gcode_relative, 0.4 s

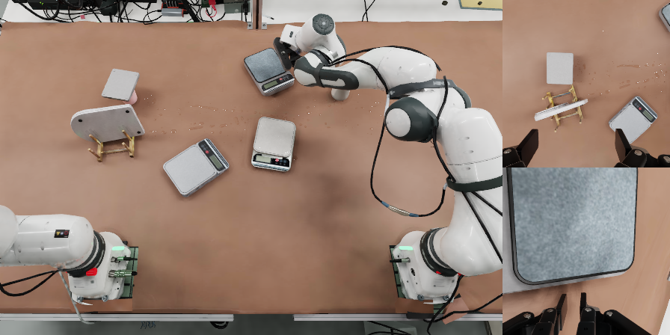R 786 -125 28, 40 19 -90, 79 42 44, 17. L 526 432 516, 2 0 -100, -17 -99 -1, 84. Camera -90 33 1036, 36 0 -93, 0 -100 0

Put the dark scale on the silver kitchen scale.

T1 G91 G1 X0.2 Y0.4 Z-0.4 A-0.4 B-0.1 C0.0 S16.9
